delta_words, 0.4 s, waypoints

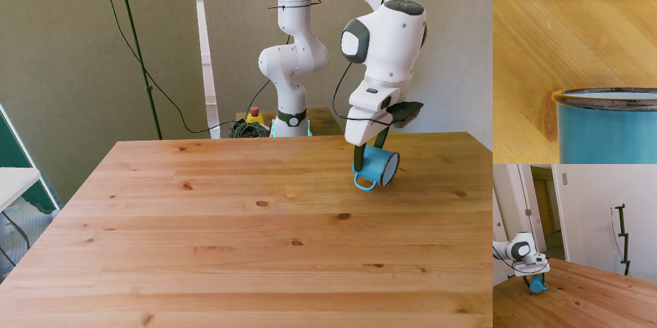R 279 407 597, -1 100 2, -74 0 -68, 81. Camera 480, -3 56 83, 100 5 0

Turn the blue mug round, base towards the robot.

R right 2 down 6 near 3 tipnear 1 cw 38 close 11
